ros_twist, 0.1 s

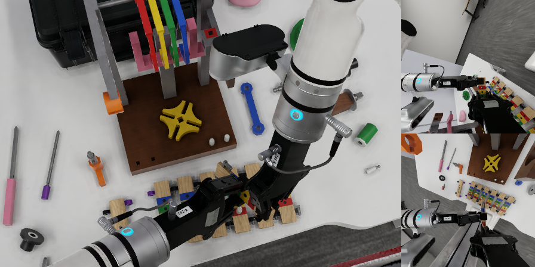R 224 -50 151, -43 28 -86, 28 -86 -42, 9. L 256 -23 136, 28 -86 -42, -44 27 -86, 23. Camera 110 69 822, 32 -9 -94, -27 -96 0

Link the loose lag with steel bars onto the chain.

right_twist: {linear: {x: 0.000, y: 0.000, z: 0.000}, angular: {x: 0.00, y: 0.00, z: 0.00}}
right_gripper: {position: 0.000}
left_twist: {linear: {x: 0.000, y: 0.000, z: 0.000}, angular: {x: 0.00, y: 0.00, z: 0.00}}
left_gripper: {position: 0.012}
